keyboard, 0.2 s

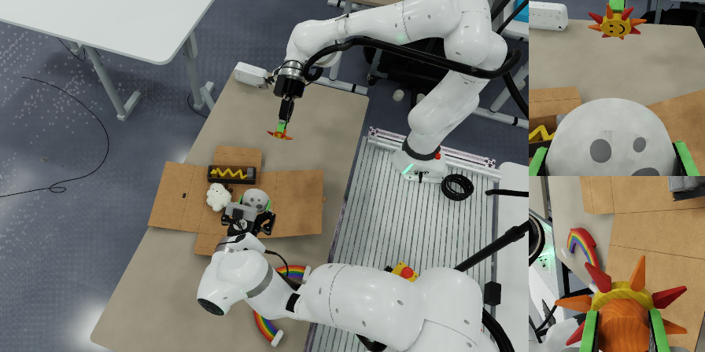R 56 973 756, -27 54 -80, 17 84 52, 34. L -26 960 483, 26 28 93, 97 -6 -25, 78. Camera 1169, 0 86 51, 100 0 0

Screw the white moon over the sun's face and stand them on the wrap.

R> a3 r12 s25 k6 j2 x34 L> d12 r14 w16 i6 e2 x40
